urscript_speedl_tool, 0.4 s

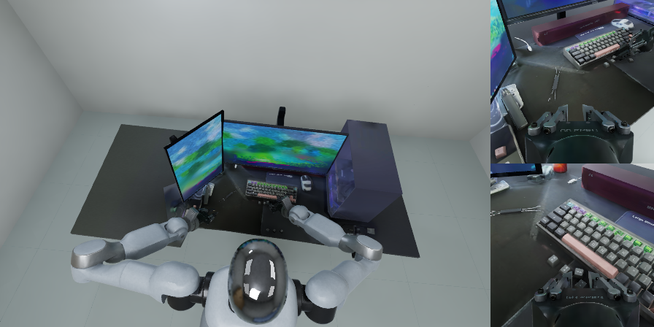R 183 1413 657, -40 71 58, 82 0 57, 27. L -126 1306 551, 51 64 57, 75 -1 -66, 25. Camera 1426, 2 83 55, 100 -3 0

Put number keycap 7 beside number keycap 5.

speedl(in_tool([-0.001, 0.000, 0.001, 0.00, 0.02, 0.01]), a=5) # right
rq_move(232) # right
speedl(in_tool([0.000, 0.000, 0.000, 0.00, 0.00, 0.00]), a=5) # left
rq_move(190) # left
